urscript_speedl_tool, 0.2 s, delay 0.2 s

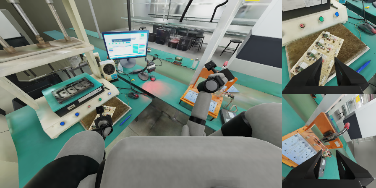R 485 337 463, 59 46 67, 67 -74 -7, 40. L -264 594 333, -26 62 74, 95 1 32, 35. Base. Camera 640, 0 72 70, 100 0 0

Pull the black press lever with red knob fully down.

speedl(in_tool([0.074, 0.065, 0.047, 0.12, 0.00, 0.71]), a=5) # right
rq_move(128) # right
speedl(in_tool([0.000, 0.000, 0.000, 0.00, 0.00, 0.00]), a=5) # left
rq_move(153) # left
set_base([0.000, 0.000, 0.00])
